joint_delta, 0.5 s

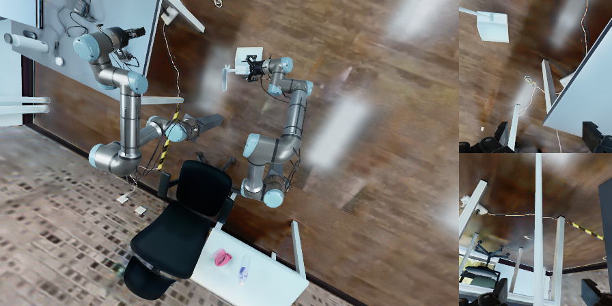R joints 112 -35 75 -117 -30 -116, 533 232 705, -43 76 -49, -81 -56 -16, 88. L joints 106 -105 101 -112 -83 -15, 420 667 1114, 38 25 -89, -54 84 0, 87. Camera 493 -72 1954, -36 7 -93, 49 -83 -25

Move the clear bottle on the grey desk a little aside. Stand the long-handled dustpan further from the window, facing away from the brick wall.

L745643427437488514500
